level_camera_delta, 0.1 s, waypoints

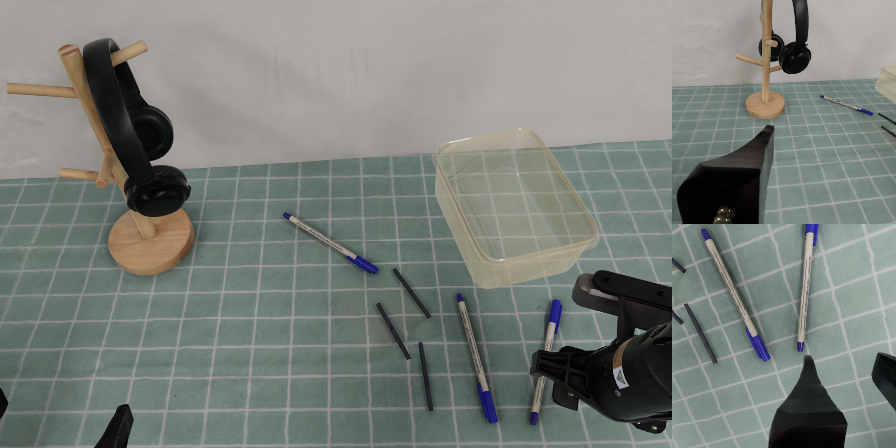R 228 552 192, -2 98 21, 95 8 -29, 46. L -233 428 139, 13 33 94, 99 1 -14, 100. Camera 641, -3 80 60, 100 4 0

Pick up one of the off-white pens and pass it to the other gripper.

R484519507494506496499
